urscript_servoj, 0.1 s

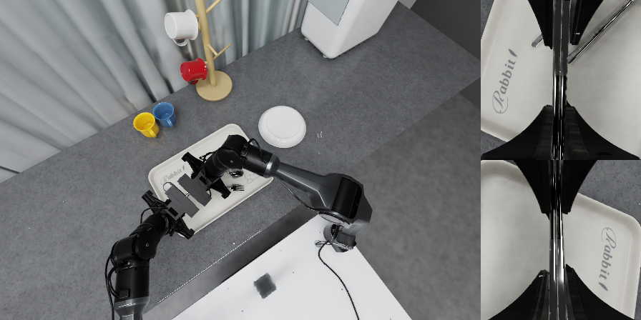R joints 34 107 -104 23 63 -82, 367 13 111, 17 53 -83, 91 24 34, 11. L joints -25 90 -76 -24 47 68, 350 82 105, 41 -40 -82, -91 -24 -34, 10. Camera 155 -4 760, 29 -20 -93, -56 -83 0
servoj([0.5932, 1.8723, -1.8074, 0.4060, 1.1004, -1.4334]) # right
rq_move(226) # right
servoj([-0.4338, 1.5773, -1.3216, -0.4127, 0.8186, 1.1809]) # left
rq_move(230) # left

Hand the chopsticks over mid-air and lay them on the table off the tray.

rq_move(255) # right
rq_move(255) # left
